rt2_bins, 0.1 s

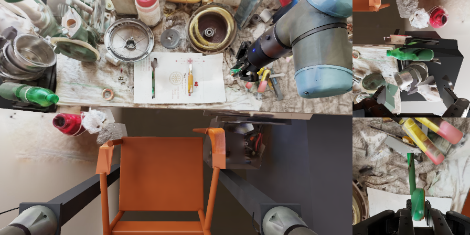R 587 -280 93, -3 16 -99, -99 -17 0, 22. L 371 538 410, 46 1 -89, 1 100 2, 87. Camera 374 -61 625, 8 0 -100, 0 -100 0

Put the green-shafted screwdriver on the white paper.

0 124 141 128 127 126 168 255 128 128 128 128 128 128 0
